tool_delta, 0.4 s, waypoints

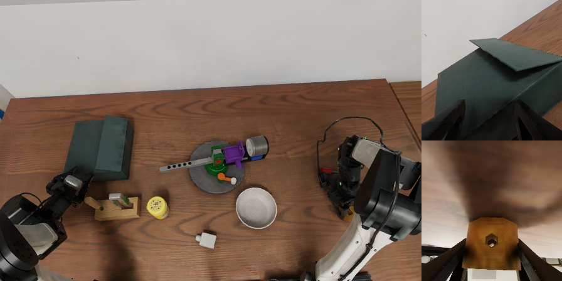R 425 794 180, 21 82 -53, 93 0 37, 44. L -401 718 279, 33 19 92, 83 42 -38, 51. Camera 819, -1 88 48, 100 1 0

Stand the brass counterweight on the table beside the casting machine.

R500500500500500500488 L506506496500500501499
